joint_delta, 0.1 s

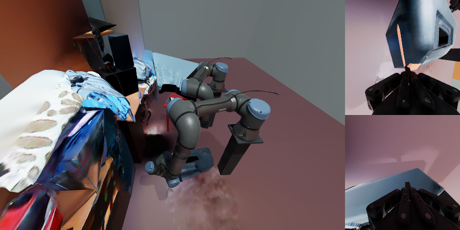R joints -30 -179 -103 27 115 145, 261 127 118, -26 41 -87, -96 -17 21, 0. L joints -68 -173 -81 -53 95 101, 459 367 106, -59 -14 -80, -79 -9 60, 0. Camera 501 827 1183, -3 -75 -66, -100 5 0

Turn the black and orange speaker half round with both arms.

R506486494554504544499 L478502507497503507499
